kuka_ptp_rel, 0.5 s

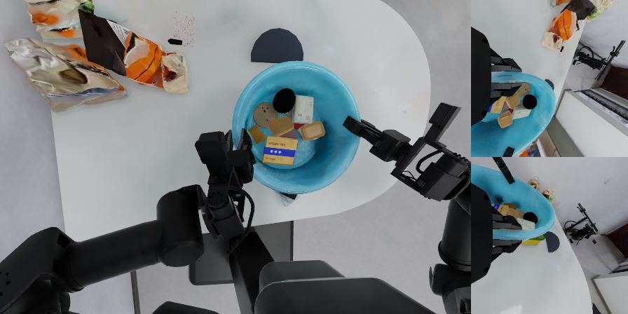R joints 12 -34 -10 -135 -113 57 -48, 356 -154 232, 56 52 -64, 10 -81 -57, 23. L joints -11 69 -52 -153 93 -6 68, 319 134 230, 69 -21 -70, 11 -92 38, 25. Camera 290 216 837, -3 -13 -99, 1 -99 13

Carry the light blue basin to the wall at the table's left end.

R: PTP_REL {A1 -7.14, A2 4.99, A3 13.22, A4 -0.38, A5 2.81, A6 -1.42, A7 -6.75}
R: GRIP(0.0)
L: PTP_REL {A1 10.64, A2 21.73, A3 -2.43, A4 -4.85, A5 -3.04, A6 -19.25, A7 -11.58}
L: GRIP(0.0)
